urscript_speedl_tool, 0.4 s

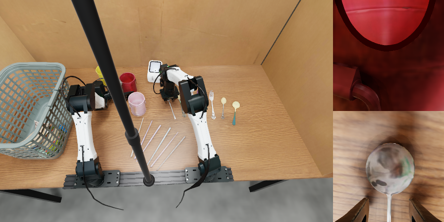R 23 839 625, -1 100 0, 95 1 30, 38. L -234 821 712, 79 15 59, 60 0 -80, 94. Camera 852, 1 84 55, 100 -1 0

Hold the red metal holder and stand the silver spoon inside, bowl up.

speedl(in_tool([0.002, 0.000, -0.001, -0.01, 0.01, 0.00]), a=5) # right
rq_move(153) # right
speedl(in_tool([-0.001, 0.001, 0.000, 0.00, 0.00, 0.00]), a=5) # left
rq_move(0) # left
